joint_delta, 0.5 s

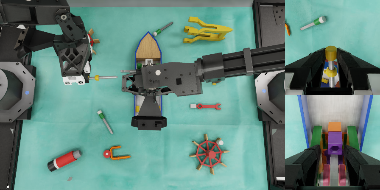R joints 2 26 -2 -9 69 -83, 10 -15 83, 15 -2 -99, 1 100 -1, 28. L joints 19 -3 27 -23 76 -157, 21 169 148, -39 2 -92, 92 7 -39, 13. Camera -133 2 687, 19 1 -98, 1 -100 -1

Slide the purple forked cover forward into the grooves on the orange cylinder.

R510440452513603580516 L500500500500500500487
